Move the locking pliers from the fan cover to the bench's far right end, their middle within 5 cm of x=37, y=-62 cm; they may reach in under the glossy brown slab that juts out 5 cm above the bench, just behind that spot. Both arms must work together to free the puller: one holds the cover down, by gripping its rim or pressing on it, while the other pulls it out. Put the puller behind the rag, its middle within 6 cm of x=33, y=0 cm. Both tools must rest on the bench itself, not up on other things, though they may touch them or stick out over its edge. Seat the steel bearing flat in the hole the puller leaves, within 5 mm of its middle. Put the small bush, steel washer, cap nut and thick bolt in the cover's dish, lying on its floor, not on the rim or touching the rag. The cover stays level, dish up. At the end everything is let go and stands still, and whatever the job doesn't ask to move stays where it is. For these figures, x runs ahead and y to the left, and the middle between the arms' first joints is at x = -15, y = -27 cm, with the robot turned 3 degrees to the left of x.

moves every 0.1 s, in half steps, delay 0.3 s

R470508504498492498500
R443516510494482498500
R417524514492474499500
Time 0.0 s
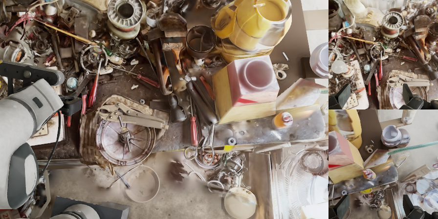C578 R607708272509587548598500480089e565660127 L431707308508587549598501481089e422660156

R403526515490470499500
R399528515490468499500
R401528513488468499500
R403528513488468499500
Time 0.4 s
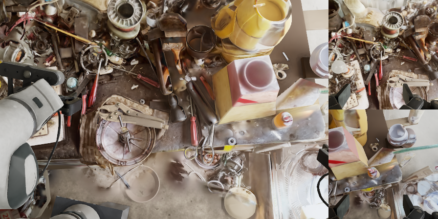C578 R600710274507588546599499488089e568660126 L431707308508587549598501481089e422660156

R403528513486468497500
R403528515486468497500
R403528517486468497500
R403526519488468499500
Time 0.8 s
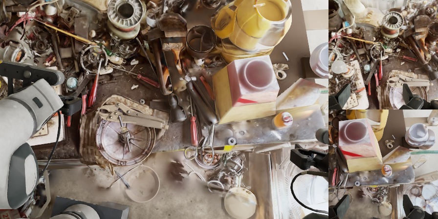C578 R586715276501590543600497503089e575658127 L431707308508587549598501481089e422660156

R403522523488468499500
R402518529490468499500
R402518531490468497500
R400518533490468497500
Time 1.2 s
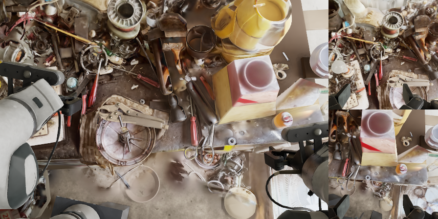C578 R570721276496593537598497520089e581653133 L431707308508587549598501481089e422660156

R400520533488466499500
R398522535488466499500
R398522535488468499500
R398526537488468499500
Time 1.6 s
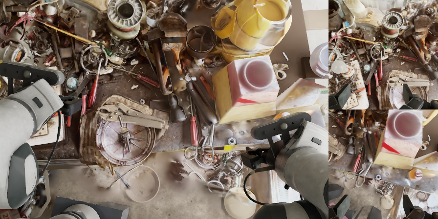C578 R558724278493594532594496533089e584647140 L431707308508587549598501481089e422660156

R398528537490468499500
R400530539490466499500
R401534541490466499500
R401536543490466499500
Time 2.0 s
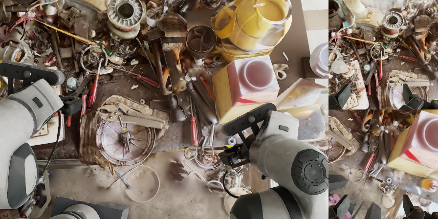C578 R542729280489596525587497549089e585639153 L431707308508587549598501481089e422660156

R401538543490468499500
R401542545492468499493
R403546547494466500493
R403548547496466500494
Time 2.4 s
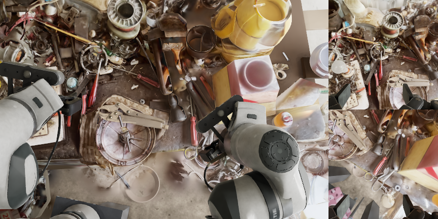C578 R529735284488598518578498563089e583634167 L431707308508587549598501481089e422660156

R405550546496466500495
R407552548498466500494
R407554548498466502495
R409556550498466502494
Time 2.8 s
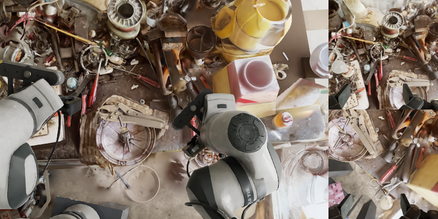C578 R517742288487598514567498574082e577631181 L431707308508587549598501481089e422660156

R411558550498468502495
R411560552498468502500
R411560552498468502490
R409562552498466502489
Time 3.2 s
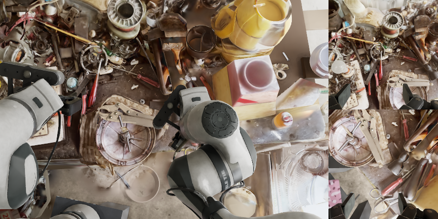C578 R506750292486598511554499584071e571631195 L431707308508587549598501481089e422660156

R413558552498468502491
R431544543498476502500
R439536540498480502500
R446528536500482502500
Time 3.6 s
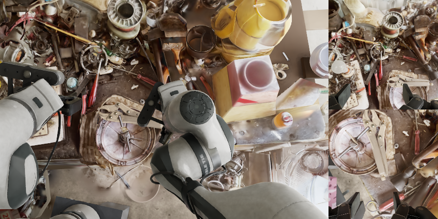C578 R497759297485599508541499591060e564634206 L431707308508587549598501481089e422660156

R450522533502482504500
R454520529502484502500
R460518527502486502500
R466514524502488502500
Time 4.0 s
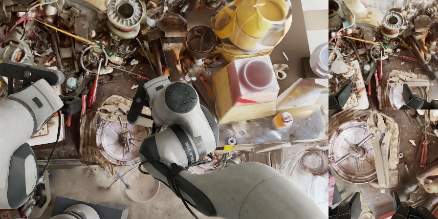C578 R490765300485599505532500595060e559637215 L431707308508587549598501481089e422660156

R470512524502490502500
R472510524502490502500
R472510524502490502500
R471510522502490502500
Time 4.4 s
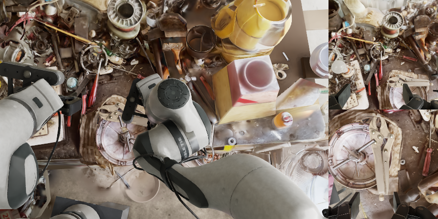C578 R486768302484599504527501596060e556639219 L431707308508587549598501481089e422660156

R477506520502492502500
R481502517502494502500
R485498515
R487496515
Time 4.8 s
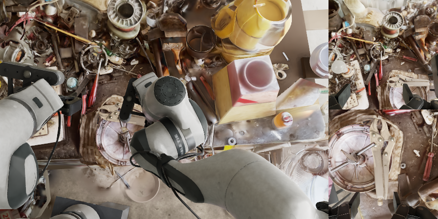C578 R484770303484599503524501597060e555641221 L431707308508587549598501481089e422660156

R489496513
R491498511
R495500508
R496502506
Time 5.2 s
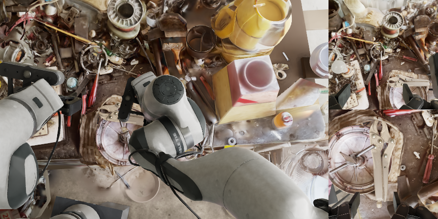C578 R483770304483599503523501597060e554642222 L431707308508587549598501481089e422660156

R500502504
hold
hold
hold
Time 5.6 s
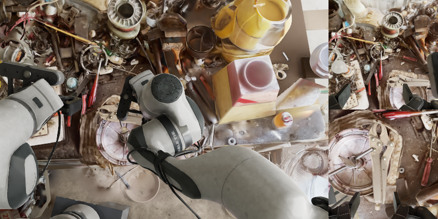C578 R482770305483598503522501598060e554642223 L431707308508587549598501481089e422660156

hold
hold
hold
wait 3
R486524501
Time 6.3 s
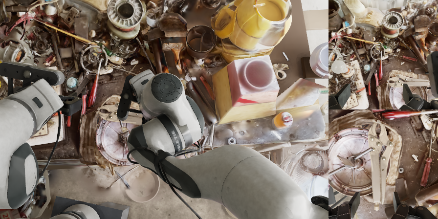C578 R482770305483598503522500598060e554642223 L431707308508587549598501481089e422660156

R472550504
R468558504
R460574509
R455578511
R457570511
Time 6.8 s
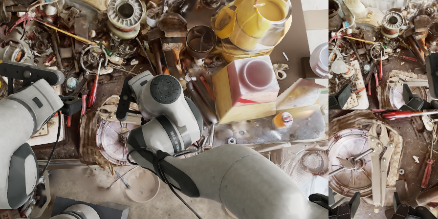C578 R481773305483598504521500598060e553643225 L431707308508587549598501481089e422660156

R459566511
R465556510
R471548512
R477538510
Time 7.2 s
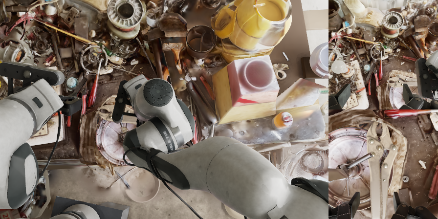C578 R476783306482598503520500598060e549649231 L431707308508587549598501481089e422660156

R483532509
R486528507
R488524505
R488524505
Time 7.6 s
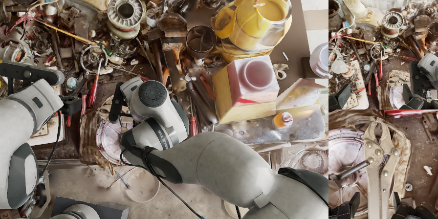C578 R473790307482598503520501598060e545653235 L431707308508587549598501481089e422660156

R490524505
R492524505
R492520503
R494514502
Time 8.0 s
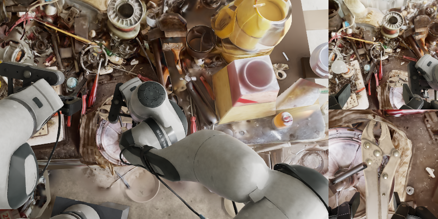C578 R472793307482598503520501598060e544655237 L431707308508587549598501481089e422660156

R494510502
R494506502
R494504502
R494504502502504498460
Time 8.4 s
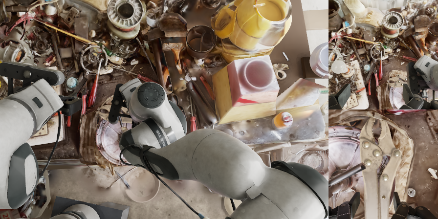C578 R472795307482598503520501598060e544656238 L431707308508587549598501481089e422660156

R496504502502502498460
R500504504502502498460
R502504502500500498460
R502504500500500498460
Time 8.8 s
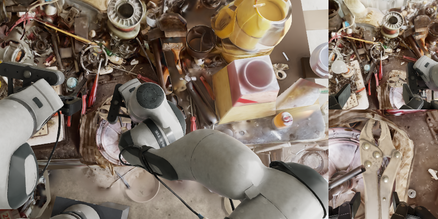C578 R471796307482598503521501598053e543657238 L431707308508587549598501481089e422660156

R502504500500500498460
R502504500500500498460
hold
hold
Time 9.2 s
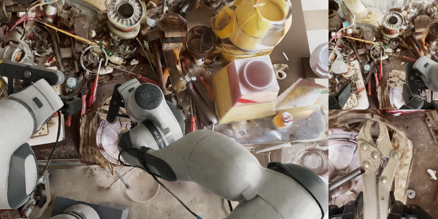C578 R471796307483598504522500598047e542657238 L431707308508587549598501481089e422660156

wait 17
R519480509
R535460520
R558442524
R578424525
R586406520
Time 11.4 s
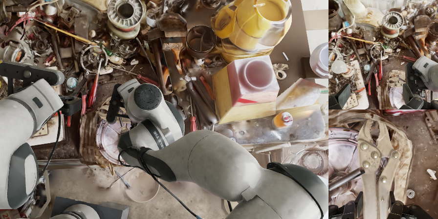C578 R471796308483599504522499598047e542657237 L431707308508587549598501481089e422660156

R565408508
R561400484500496504490
R562398464500494506490
R567392451498494506490
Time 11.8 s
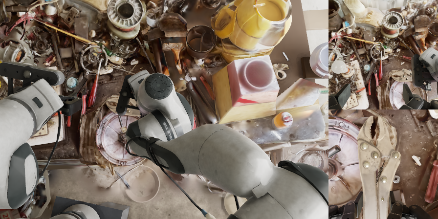C578 R482791315485599504524500597047e547654237 L431707308508587549598501481089e422660156

R557404452498496506490
R564414444500500504490
R570426435500504504490
R581434424500506504490
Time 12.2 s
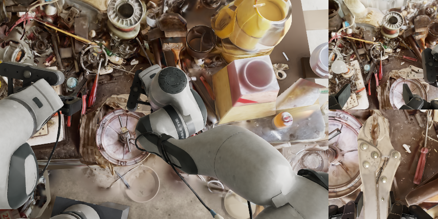C578 R489784314486599504523500597047e551649234 L431707308508587549598501481089e422660156

R568440433500504504490
R572442433500504504490 L500516498500510500490
R576446433502506504490 L500534496502520498490
R583448428502508504490 L500548494502528498492
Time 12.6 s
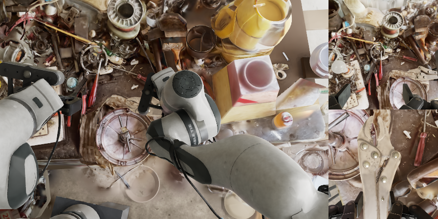C578 R499780309487599503527500596047e556643227 L431707308508587549598501481089e422660156

R570452439504504504490 L504542496504526496500
R572452439506506504490 L508542495504528496489
R576452439506506506490 L510544495506532498490
R586454436506508506490 L508548495506536498493
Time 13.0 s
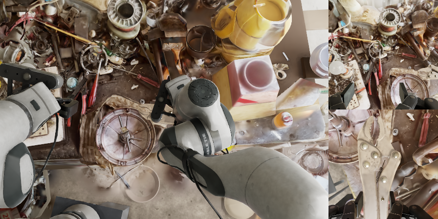C578 R509778302489599502531502595047e561639221 L429711307512587547597501474078e420660156

R573456447508506505490 L508540495506528498500
R577458449508506503490 L508540495506528498489
R581460448508506503490 L506542498506532500489
R588462444508508503490 L506548496506534500493
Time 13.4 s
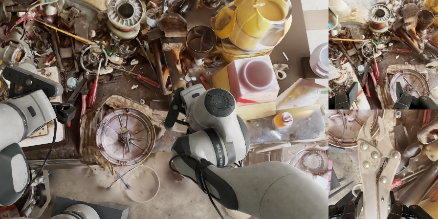C578 R518776295489599501535503594047e565636213 L429718306520587545592499461068e416660156

R573464453508506503490 L506540498506528498500
R577466453510510505490 L506542500506528498490
R581470454510512505490 L506544500506530500489
R591472452508516503490 L504550500506534500491
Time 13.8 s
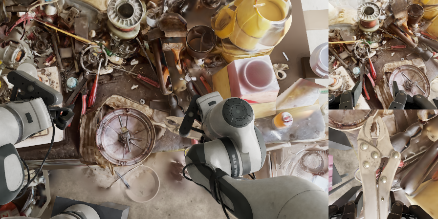C578 R531775289491600500540503592047e569633205 L429725305529586543585498447057e410661157

R575472459508512503490 L506542500504528500500
R578474461510514503490 L504544500504528500490
R582476460510516503490 L504546500504530500490
R591480458510520503490 L502552500504534500493
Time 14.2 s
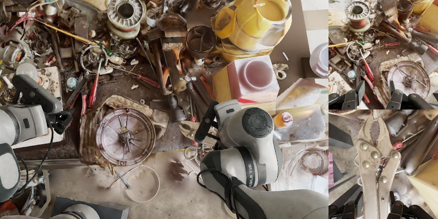C578 R540775284492600501546503589047e572632200 L429731304535585540578498437046e406660159

R576480463510516503490 L502544502504528500500
R578482465510516501490 L502546502504528500489
R582484464510516501490 L502548502504530500489
R594488464510518499490 L500552500504534500493
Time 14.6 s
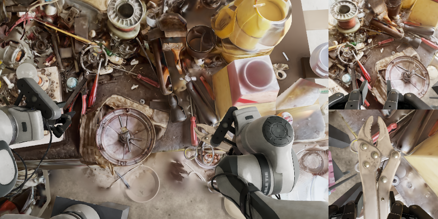C578 R553776279492600501555504583047e575631193 L429738303542583535567498425036e401658162

R580486471510514499490 L500542502502528500500
R580488471510516499490 L498542502502528502490
R582488468510516499490 L494544504502530502490
R592490466510518499490 L492550505502534502491
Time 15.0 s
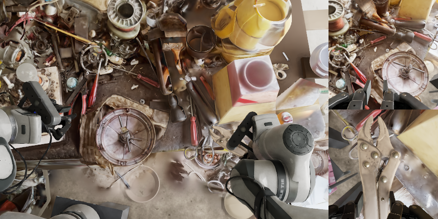C578 R562777275492600501562504578047e576631190 L430744302548582531557498418026e397657166

R576488471512514499490 L492540507502526502500
R578490471512514499490 L492542507502528502484
R580490469512516499490 L494544504502530504484
R590492466510518497490 L494550502504534502488
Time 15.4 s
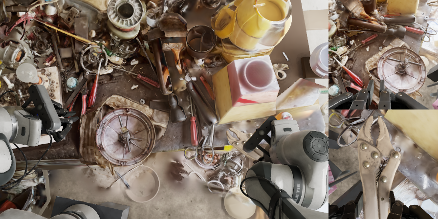C578 R576778271493600501571504571047e578631187 L430751301554581524543498410015e391654173

R574490471510514497490 L494542504502526502500
R574492471510514497490 L496548502502526502500
R576494471510514497490 L500558500502528502500
R586496466510518497490 L502568498502530500500
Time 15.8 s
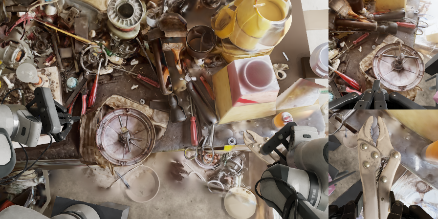C578 R586779268494600502577504564047e579631185 L431757300557580518532499405000e387652180

R572494471510514497490 L500556500502524500500e463494571
R575502479508516497490 L506564498502522500500e461496577
R577510485508518497490 L514572495502522498500
R587518488508522497490 L521582489502524496500
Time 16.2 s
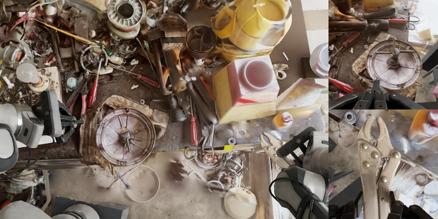C578 R599780264495600502584503555047e579631185 L432766298561579510519499402000e381651190

R572514493506516498490 L518568493502520498500
R569524511508518497490 L518570493502520498500
R566532534512520499490 L519574491504522498500
R569544545514524501490 L525584486504524496500
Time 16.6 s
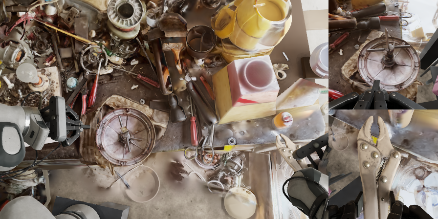C578 R608783262495600504589502546047e581631187 L436774296564576506510499401000e376652199

R553536541512516499490 L519566491502518498500
R544542551510516499490 L510540499502512500500
R534544562510518499490 L498518506502508502500
R533548574512520499490 L493508509502506502500
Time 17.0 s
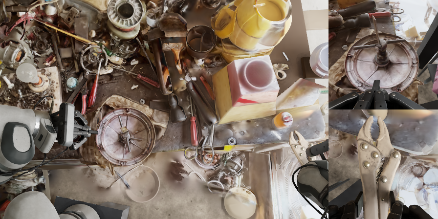C578 R618789265495600509594502533047e585632200 L441786293568574499500499400000e370654212

R528538562510514497490 L490506507
R523536571510512497490 L492506505
R519532577510512497490 L496504504
R517522573510510497490
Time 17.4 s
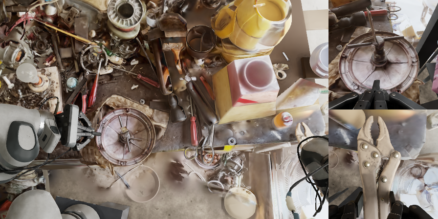C578 R622795272495599512597502524047e586636215 L441788293567574498498499400000e369655216

R513512575508506497490
R509502572508504497490
R502494566508504499490
R496490560506504500490 Le493508490
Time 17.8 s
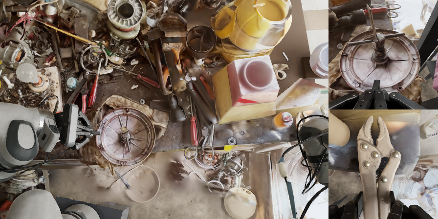C578 R623802284496599514598501519047e586642228 L440789294567574498496500400000e368655217

R491488551506502500490 Le493508490
R489488543
R492488535 L504496502
R496486526 L504494502
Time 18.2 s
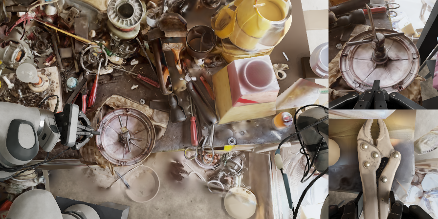C578 R624804292497599515598500518047e586645234 L440789293566575497495500400000e368655218

R497488522 L504496502
R497492520 L502496502
R495494520
R493496518
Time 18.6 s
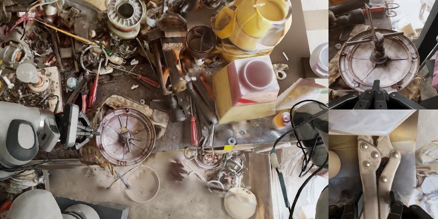C578 R623804296498599515598499518047e585647236 L440789293567575497495500400000e368656217

R491496513
R488496507
R488496503
R488496501
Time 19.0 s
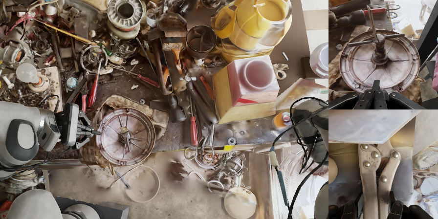C578 R624804299498599516598499518047e586647237 L441789294567574497496500400000e367656217

R490496499
R492496497
R494496496
R496496494
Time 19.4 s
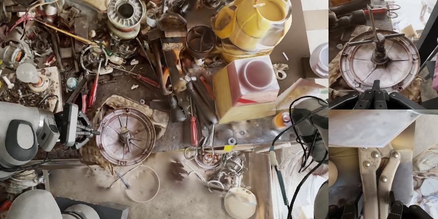C578 R623804300498599516598499518047e585648237 L440789294567574497496499400000e367656217

R496496494
R496496494
R498496494
R498496494
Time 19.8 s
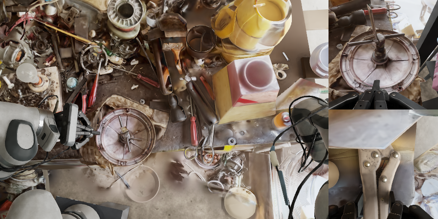C578 R623804300498599517598499518047e586648237 L440789294567574497496499400000e367656217

R498496494
R498496494
R500496494
R502496496
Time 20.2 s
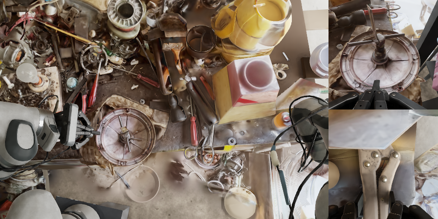C578 R622804301497599517599500517047e586648237 L440788294567574497496500400000e367656217

R502496498
R504496500
R504496502
R504496502
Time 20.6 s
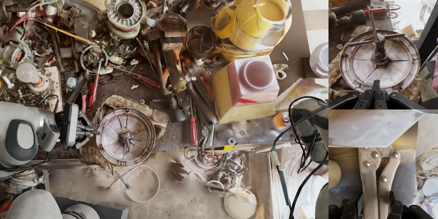C578 R622804300497599517599500517047e586647237 L440788294567574497496500400000e367656217

R504496502
R504496502500500500514
R504496504500500500514
R504496504500500500514
R504498502500500500508
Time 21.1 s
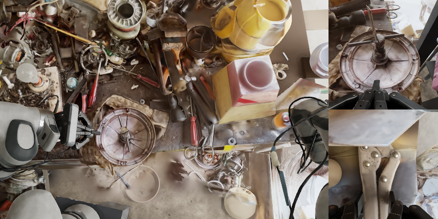C578 R622804299497599517599500517047e586647237 L441788293567574497496500400000e367656217

R502504498
R500508496
R498508496
R498508496
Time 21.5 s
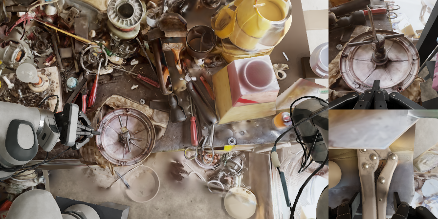C578 R622803300497598518599500517061e586647236 L441788293567574497496500400000e367656217

R500508498
R500506500
R502506500
R502506500
